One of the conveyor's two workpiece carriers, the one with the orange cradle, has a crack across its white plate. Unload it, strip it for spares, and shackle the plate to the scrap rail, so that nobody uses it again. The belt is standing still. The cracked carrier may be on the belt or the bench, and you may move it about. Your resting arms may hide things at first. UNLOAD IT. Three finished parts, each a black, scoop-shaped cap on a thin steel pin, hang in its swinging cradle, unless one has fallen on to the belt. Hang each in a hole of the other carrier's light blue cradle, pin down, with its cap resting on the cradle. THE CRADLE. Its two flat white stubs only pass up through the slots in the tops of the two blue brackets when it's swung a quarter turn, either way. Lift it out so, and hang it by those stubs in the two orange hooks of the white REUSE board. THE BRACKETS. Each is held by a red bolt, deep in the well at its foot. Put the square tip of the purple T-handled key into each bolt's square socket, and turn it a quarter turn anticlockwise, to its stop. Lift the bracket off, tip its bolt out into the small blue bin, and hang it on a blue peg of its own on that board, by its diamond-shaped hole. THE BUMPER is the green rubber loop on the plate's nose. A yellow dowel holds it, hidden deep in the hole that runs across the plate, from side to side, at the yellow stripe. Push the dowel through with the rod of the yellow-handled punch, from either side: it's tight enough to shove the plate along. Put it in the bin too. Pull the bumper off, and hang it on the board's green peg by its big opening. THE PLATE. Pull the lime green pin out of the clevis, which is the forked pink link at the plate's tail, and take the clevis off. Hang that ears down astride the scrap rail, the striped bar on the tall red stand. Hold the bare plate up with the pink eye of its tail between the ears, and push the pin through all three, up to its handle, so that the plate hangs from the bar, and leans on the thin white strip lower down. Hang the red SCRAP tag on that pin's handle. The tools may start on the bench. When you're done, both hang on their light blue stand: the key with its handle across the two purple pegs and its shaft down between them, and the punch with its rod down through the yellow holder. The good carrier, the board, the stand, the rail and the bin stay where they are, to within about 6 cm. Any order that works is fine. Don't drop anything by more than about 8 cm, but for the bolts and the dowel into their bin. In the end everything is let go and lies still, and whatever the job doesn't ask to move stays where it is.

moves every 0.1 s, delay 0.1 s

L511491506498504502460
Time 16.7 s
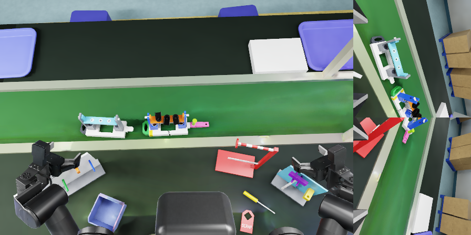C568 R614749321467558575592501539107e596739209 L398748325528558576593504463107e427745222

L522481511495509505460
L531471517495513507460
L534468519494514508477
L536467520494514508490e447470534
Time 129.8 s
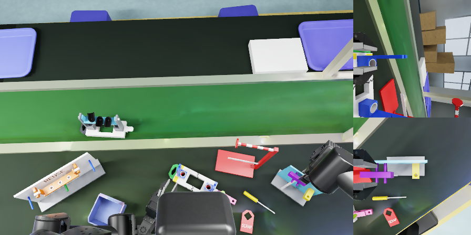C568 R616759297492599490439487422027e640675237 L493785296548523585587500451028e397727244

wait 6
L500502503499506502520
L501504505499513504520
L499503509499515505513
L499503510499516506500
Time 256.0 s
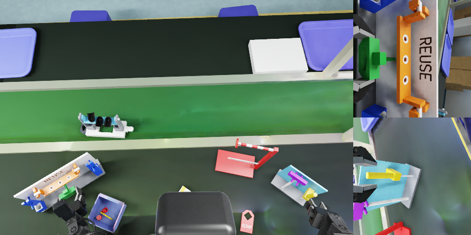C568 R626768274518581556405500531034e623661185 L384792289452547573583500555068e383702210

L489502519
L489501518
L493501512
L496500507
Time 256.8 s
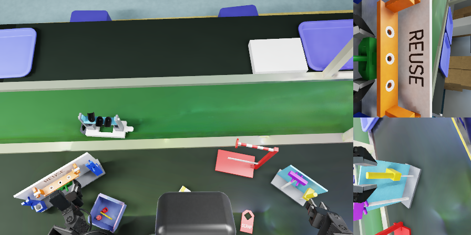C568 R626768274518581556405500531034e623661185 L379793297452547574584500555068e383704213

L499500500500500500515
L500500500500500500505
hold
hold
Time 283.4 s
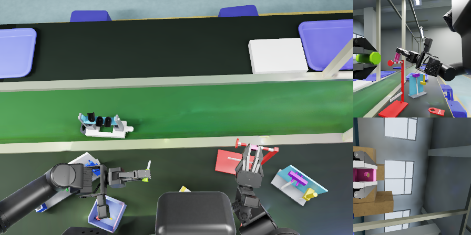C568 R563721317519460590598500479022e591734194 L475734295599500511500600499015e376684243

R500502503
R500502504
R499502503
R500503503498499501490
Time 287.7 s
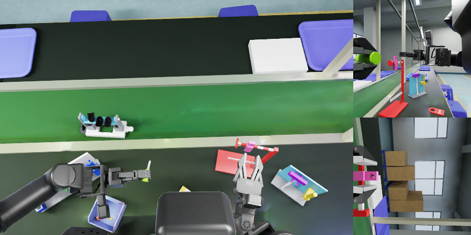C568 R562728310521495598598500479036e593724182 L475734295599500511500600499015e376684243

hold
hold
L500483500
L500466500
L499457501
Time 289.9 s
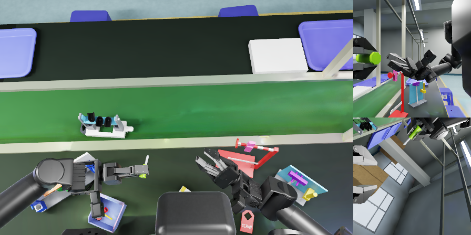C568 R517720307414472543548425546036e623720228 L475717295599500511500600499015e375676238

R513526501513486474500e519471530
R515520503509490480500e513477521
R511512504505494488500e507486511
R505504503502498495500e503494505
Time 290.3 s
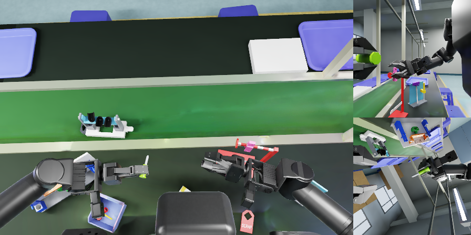C568 R521728307404492527519410541036e629711238 L475717295599500511500600499015e375676238

hold
hold
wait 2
R497503497500499499500e499501501
R488510490500495497500e496506504
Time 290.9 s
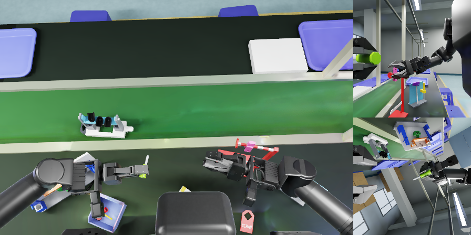C568 R522730307403495526515409540036e629711240 L475717295599500511500600499015e375676238

R477519481500490494500e492512509
R467526472501486491500e488516514
R459532462502482488500e484519519
R455537453504477485500e480520525
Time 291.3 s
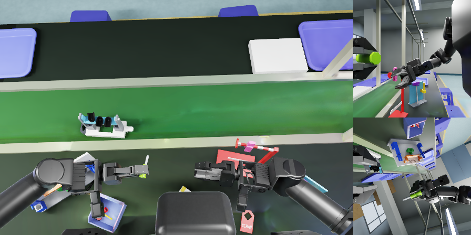C568 R510742295401510506493408539036e625716245 L475717295599500511500600499015e375676238

R456542446507473483500e476520532
R462546444511471480500e473517537
R472551444514469477500e470512541
R485554449518467475500e468507545
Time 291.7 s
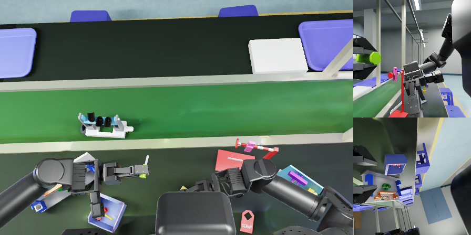C568 R496760274411538474457412519036e616722256 L475717295599500511500600499015e375676238

R500556459522467474500e467501546
R514555474525468474500e467495545
R526553490527470473500e468489543
R533546507528472474500e469485540
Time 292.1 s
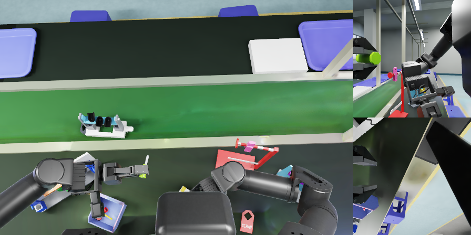C568 R500785259452579462429439465036e603722273 L475717295599500511500600499015e375676238

R536537520528474477500e471483535
R535527529526478480500e476482530
R530518530522483484500e480483523
R522511526517487488500e485487517
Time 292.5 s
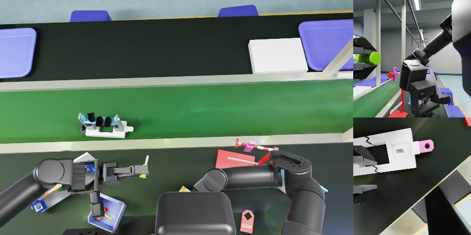C568 R514800268490599488435485425036e592716286 L475717295599500511500600499015e375676238

R513505516510492493500e491492510
R504501506503497497500e496497504
hold
hold
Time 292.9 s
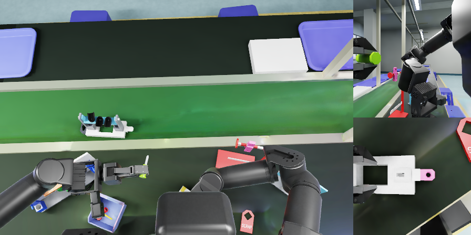C568 R519802274500600500442500419036e588713290 L475717295599500511500600499015e375676238

hold
hold
R500501500500500500540
R500502500500500500540
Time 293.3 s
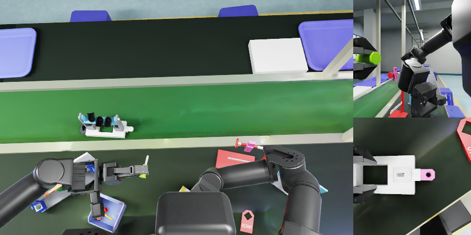C568 R519802274500600500442500418043e588713290 L475717295599500511500600499015e375676238

R500503501500500501540
R500504500500500501531
R500504499500500500519
R501504499500500500508
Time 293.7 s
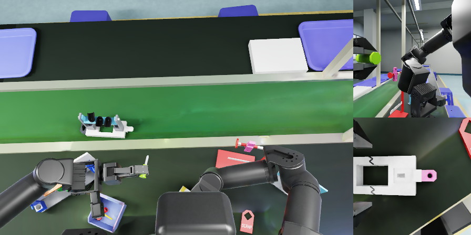C568 R519803274500600500442500418094e588714290 L475717295599500511500600499015e375676238

R500503499
R500504499
R501505499
R501505498
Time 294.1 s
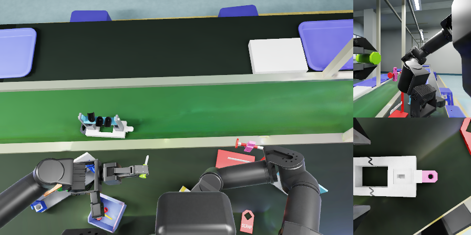C568 R519804275499600501442500418098e588714290 L475717295599500511500600499015e375676238

R500512498
R500520498
R501523497
R501524497
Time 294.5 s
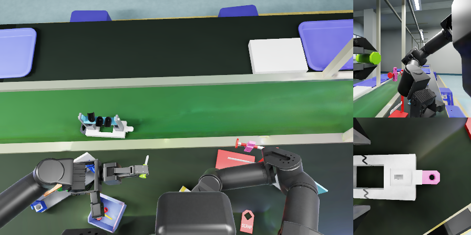C568 R519810275499600501442500418098e587716289 L475717295599500511500600499015e375676238

R500516498
R500509497
R499504498
R500502498
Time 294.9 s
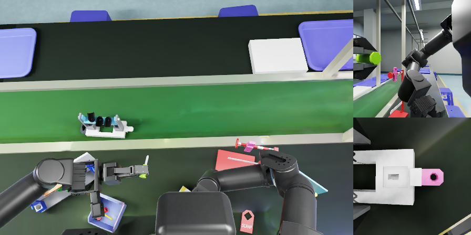C568 R519815275500600501442500418098e585718288 L475717295599500511500600499015e375676238

R500501498500500500460
R500501499500500500460
R500500499500500500460
R501500500500500500460
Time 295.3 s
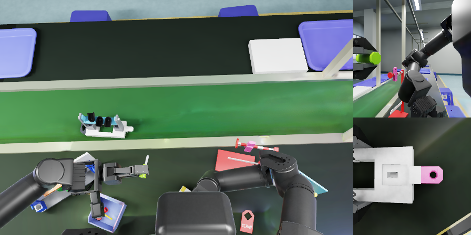C568 R519816274500600500442500418080e585718288 L475717295599500511500600499015e375676238

R500500500500500500460
R500500500500500499460
R500490500
R500479500
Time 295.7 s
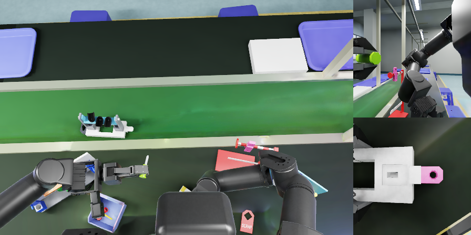C568 R520815274501600500442501418080e585718288 L475717295599500511500600499015e375676238

R499473501
R498472504
R498482504
R497492503
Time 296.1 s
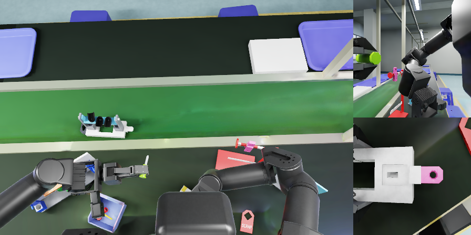C568 R520807273501600500442501418080e587715289 L475717295599500511500600499015e375676238

R499497502
R499497501
R498497502
R498498502
R499498502
hold
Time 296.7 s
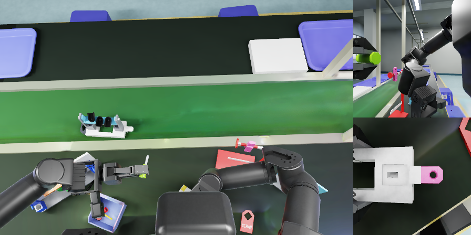C568 R519806274501600500442501418080e588715289 L475717295599500511500600499015e375676238

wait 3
R497500495498502502490e502502498
R490499483491506506490e507505493
R481496468483512510490e512510487
R472490458476517514490e516514481
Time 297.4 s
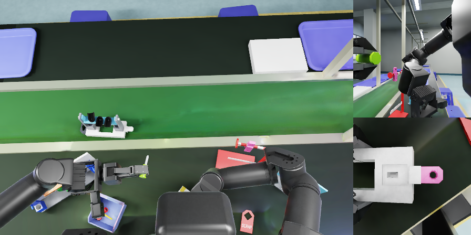C568 R516805270495600492438490422080e590716288 L475717295599500511500600499015e375676238

R463481456471522519490e521516475
R457471463469527522490e524516470
R456463476469530524490e526515466
R459457493470532525490e527513464
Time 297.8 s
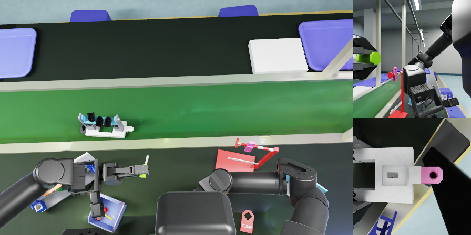C568 R500794254459582460427444461080e598721278 L475717295599500511500600499015e375676238

R468455510472533524490e526509463
R478457525475534523490e525506463
R489462536479532521490e523502465
R500469539484529517490e520500470
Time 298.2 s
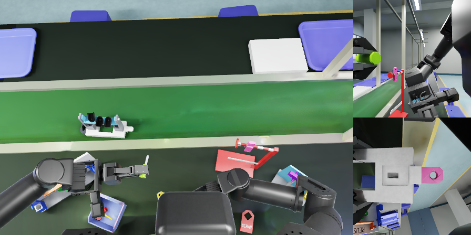C568 R487776261417544466448417521080e609725264 L475717295599500511500600499015e375676238

R506477538488525514490e517498475
R509484529491518510490e512498481
R506491516495511506490e507499489
R502496506498505503490e503499495
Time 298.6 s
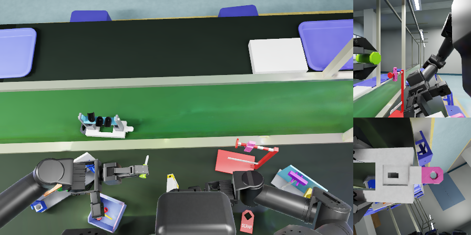C568 R490767277403525492474416547080e615724255 L475717295599500511500600499015e375676238

R499497499
R499496498
R499496498
R498497498
R498497498
R499497499
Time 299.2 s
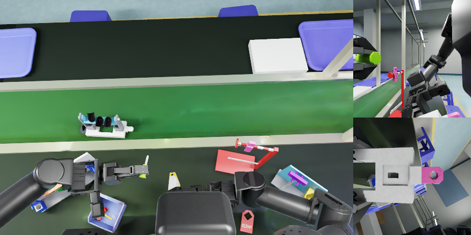C568 R490767277403524493475416548080e616724254 L475717295599500511500600499015e375676238

R499498499
hold
R497497502499501502490e498502500
R492490508498504506490e495505498
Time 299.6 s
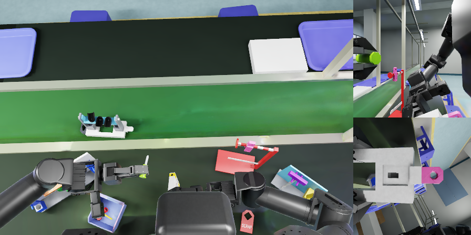C568 R489766277403522493477416549080e615725254 L475717295599500511500600499015e375676238

R487482517495509511490e492510496
R485475528492514517490e487515492
R486471538489519521490e483519489
R492470547487523524490e480521485
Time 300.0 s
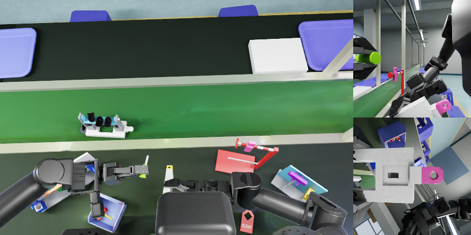C568 R484757286400502508503419558080e611729252 L475717295599500511500600499015e375676238

R502472554486527526490e477523481
R515480561484531526490e475523477
R529492563483534526490e473522475
R543506560482536525490e472520472
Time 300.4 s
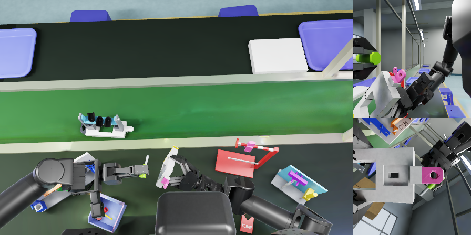C568 R488745310419472551557444560080e602737244 L475717295599500511500600499015e375676238

R555521552481537522490e472517470
R563534540481538519490e473514469
R566544525481536516490e474511470
R564550510482533514490e476508472
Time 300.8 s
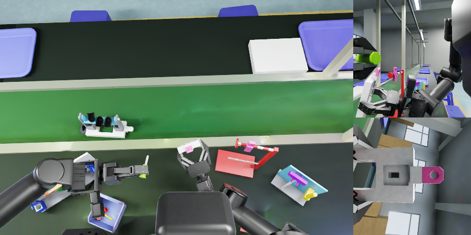C568 R516757333478476595597487519080e590744231 L475717295599500511500600499015e375676238

R558550498484530510490e479505475
R546544490486524507490e483503479
R533534489490517505490e487502484
R518520492494509502490e492501491
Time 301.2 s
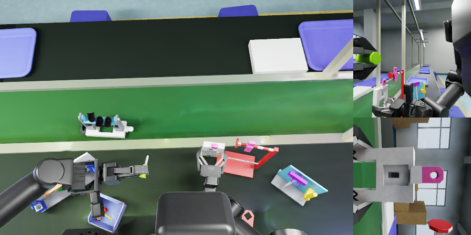C568 R536773332515495599599499485080e583746223 L475717295599500511500600499015e375676238

R505507496498503500490e498500496
hold
R497498500
R497498501
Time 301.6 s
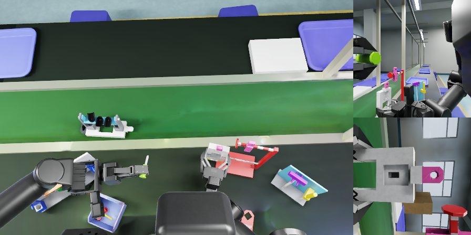C568 R540777330522499598598500478080e582747221 L475717295599500511500600499015e375676238

R497498501
R497498500
R498499500
hold
hold
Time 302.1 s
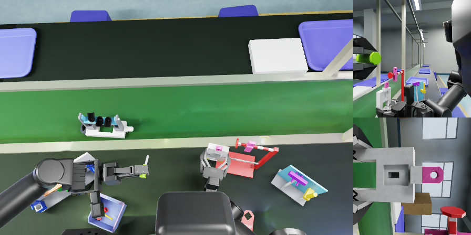C568 R540777330521498598598499479080e581747221 L475717295599500511500600499015e375676238

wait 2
R502506511
R504513522500499500490
R516511516
R527507505
R533507496e522494499
